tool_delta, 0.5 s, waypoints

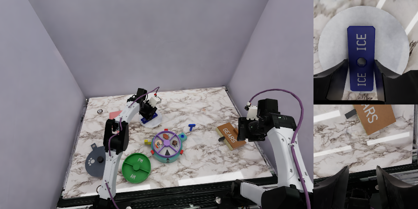R 413 674 358, 4 91 42, 100 -1 -8, 48. L -68 850 625, 44 83 34, 61 1 -80, 44. Camera 882, -2 76 65, 100 2 0

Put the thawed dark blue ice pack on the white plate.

R500500500500500500501 L505502502500503500487
